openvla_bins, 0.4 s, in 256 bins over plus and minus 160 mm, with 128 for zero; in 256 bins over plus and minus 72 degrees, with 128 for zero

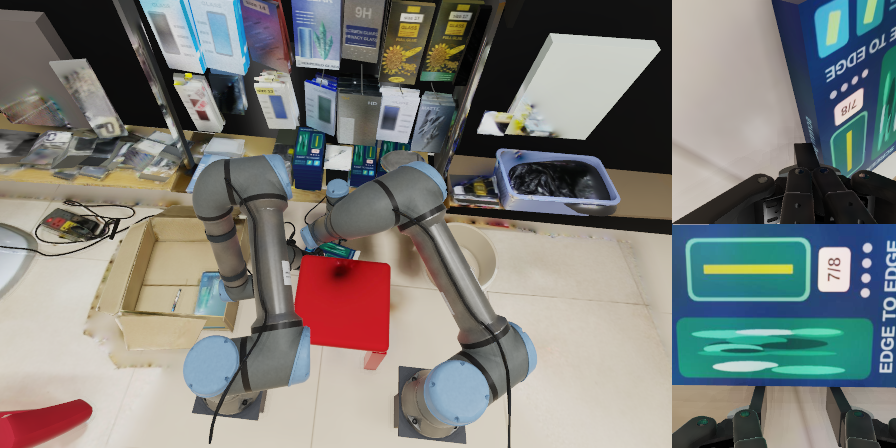R -6 66 1486, -4 61 79, -93 -31 19, 42. L -46 164 1424, 56 25 79, 50 -87 -8, 0. Camera 1320, 3 -52 -85

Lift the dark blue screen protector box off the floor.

128 121 115 127 131 130 122 126 120 115 127 131 130 1
